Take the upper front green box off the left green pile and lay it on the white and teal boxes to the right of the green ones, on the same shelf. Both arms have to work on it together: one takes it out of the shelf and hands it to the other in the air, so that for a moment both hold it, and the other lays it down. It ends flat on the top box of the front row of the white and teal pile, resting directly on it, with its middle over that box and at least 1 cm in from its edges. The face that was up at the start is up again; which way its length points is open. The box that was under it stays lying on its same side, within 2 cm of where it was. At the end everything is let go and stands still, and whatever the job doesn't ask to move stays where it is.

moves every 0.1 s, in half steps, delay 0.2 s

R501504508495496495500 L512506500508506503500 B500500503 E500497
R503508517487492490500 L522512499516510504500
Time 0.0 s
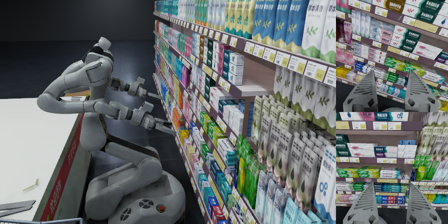C520 R508661632591539512515496401119e347617629 L491658765592535516526473407119e332618722 E500542

R505514533480484483500 L541518498525518508500e519554598
R505516543475480478500 L551526498531522511500e532566622
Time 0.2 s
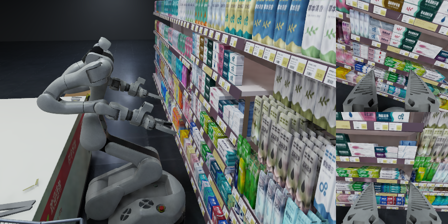C520 R509662633593535513519488402119e347617626 L494660765592537514523481405119e333623729 E500542

R506518554472476471493 L566526490539530512494
R509520560468474469493 L571530497547532513494
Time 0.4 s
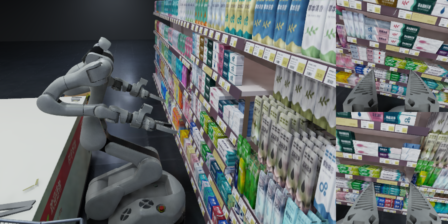C520 R510664637594529517524476406117e348618622 L500664764591540511515493401117e337629741 E500542

R508522564466472468493 L575530497547532513494
R510518564465470466500 L578532496547534513500
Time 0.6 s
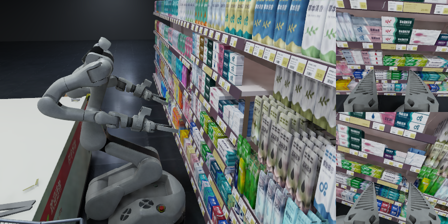C520 R510666641595523521528466410112e349621619 L505666764590542508507505400113e343634751 E500542

R511518562465470466494 L577532498547534513495
R511518562467472467500 L577530500548534516500
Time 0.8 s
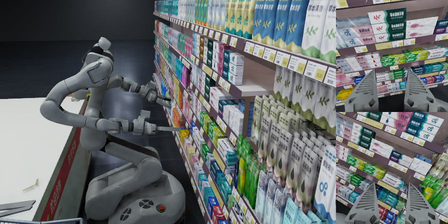C520 R511668647595515528532451419108e353625615 L512670763589546505495521402109e353638765 E500542

R511520560467472467495 L577530502548532516500
R511520562467472467500 L578526508548532514500
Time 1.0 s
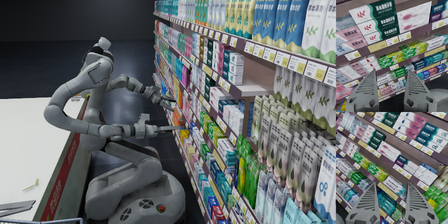C520 R512670652593508535532437429104e358631611 L519675762586551502481535408106e365639778 E500542

R511518562465472466494 L577526510549532512494
R511518562464472468500 L579524514551532512494
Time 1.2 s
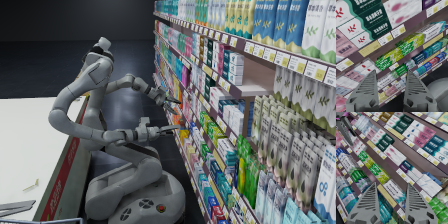C520 R513673658590503543530425441101e364636608 L526679761583555500468547418106e378636789 E500542

R509520562466472468494 L580520516551532512494
R509520562466470468500 L585512525549530510500
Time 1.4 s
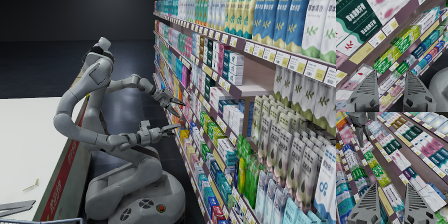C520 R514675665584498554525412459096e371641605 L534686759579562499453560435099e396629799 E500542

R509520560464470468495 L589508528549528510500
R509518560465472466500 L593502525549530508500
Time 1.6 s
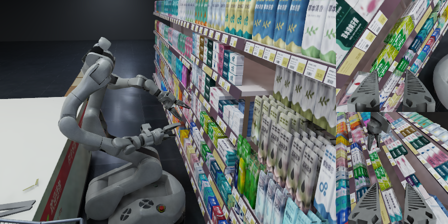C520 R515677669580497560520407469093e377644602 L539690758576565500444565448097e406624802 E500542

R508518554470476471500 L593488527544526505495
R509516546474478474500 L588484522538522504495
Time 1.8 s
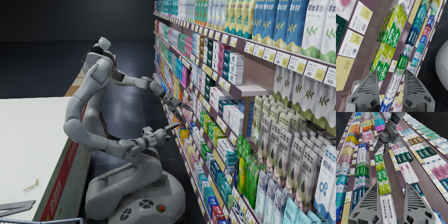C520 R516680675573496568511402483090e383647600 L545695759572569502435568466097e419619804 E500542

R506512537479482481495 L569486511528518502500
R504508529484486485495 L556486505520514501500
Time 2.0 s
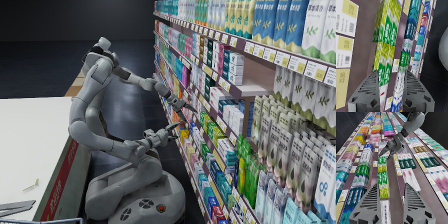C520 R516682679568497574502400494090e389649598 L551696761570571506431570482092e428615803 E500542

R499504520491492493500 L530492503510508500500
R498502510 L514492500
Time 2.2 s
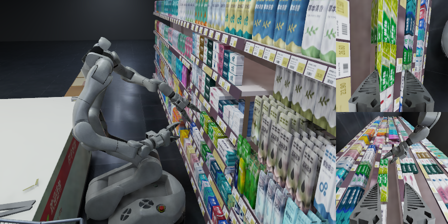C520 R517682682564498577497400500085e393650597 L557696761570571508429570492092e434613802 E500542

R495502507 L506496501
R495502507 L504496503
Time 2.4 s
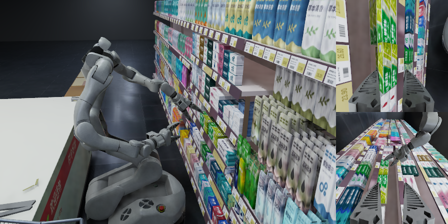C520 R517682682563498577496400501085e393650597 L558695761570571508429570493092e435613802 E500542

R495504507 L504496501
R495504505 L504496501
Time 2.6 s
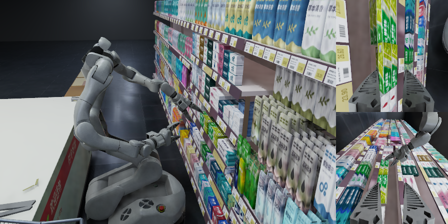C520 R517682682563498577496400501085e393650597 L558696761570571508429570493092e435613802 E500542

R497502504 L504496501
L502496500
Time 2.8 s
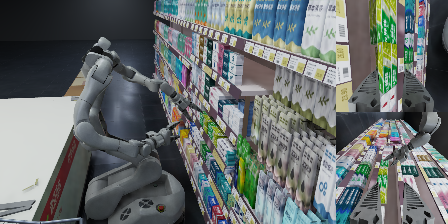C520 R517682683563498578496400501085e393650597 L558695761570571508429570493092e435613802 E500542

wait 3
L514506502
L528514504
L538522504500498502500
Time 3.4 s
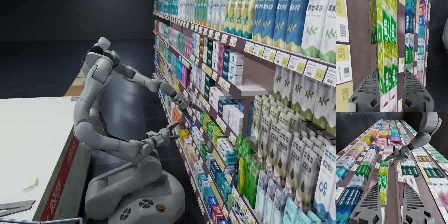C520 R517683683563498578496400501085e393650597 L559695761570571508430571493092e435614801 E500542

L542526502
L542526500
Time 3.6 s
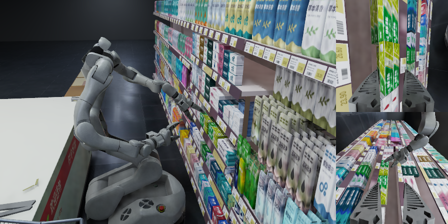C520 R517683683563498578496400501085e393650597 L563697762570571509430571492092e438615800 E500542

L538526502
L524520500
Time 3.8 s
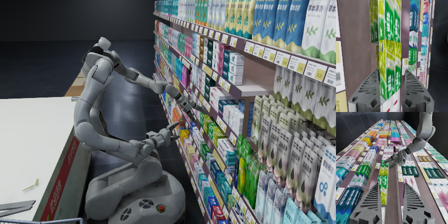C520 R517683683563498578496400501085e393650597 L568699763570571509430571492092e440616798 E500542

L519518497
L517520497
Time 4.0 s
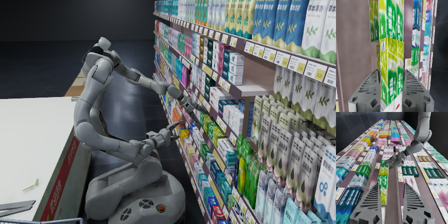C520 R517683683563498578496400501085e393650597 L572701764570571509430571492092e443617796 E500542

L513518496
L507514497
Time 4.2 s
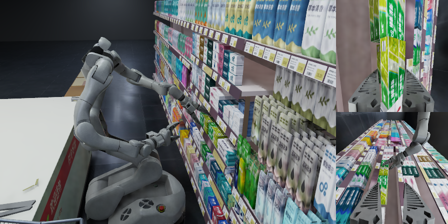C520 R517683683563498578496400501085e393650597 L574702764570570509430571492092e444617795 E500542

L505512497
L501510496498500502495
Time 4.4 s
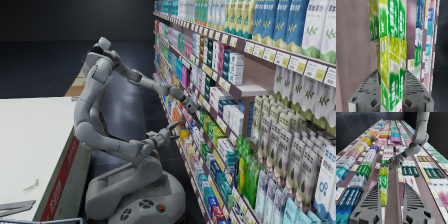C520 R517683683563498578496400501085e393650597 L575703764570570509430571492092e444617795 E500542

L495508495498500502495
L490506496498500502490
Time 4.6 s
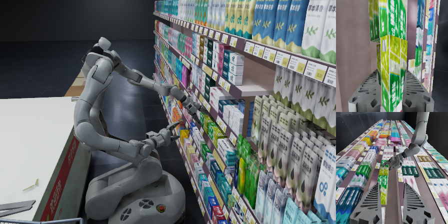C520 R517683683563498578496400501085e393650597 L575703764570570509430571492089e445618794 E500542

L488504496498500502490
L488504498500500502490
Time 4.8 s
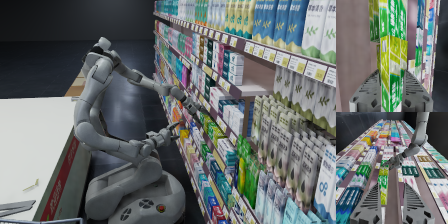C520 R517683683563498578496400501085e393650597 L575703763571570508430571492079e444617794 E500542

L488502500500498502490
L486502500500498502490
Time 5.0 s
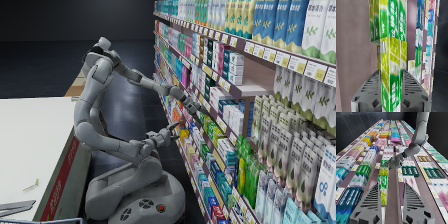C520 R517683683563498578496400501085e393650597 L575702763571570508430571492072e444617795 E500542

L488502500500500502490
L490504502500500502490
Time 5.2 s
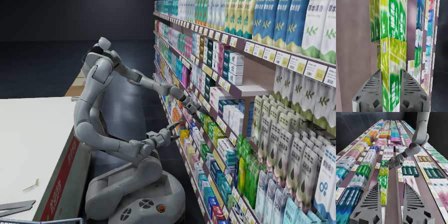C520 R517683683563498578496400501085e393650597 L574702763570570508430571492065e444617795 E500542

L491506503500500502490
L494506501500500502490
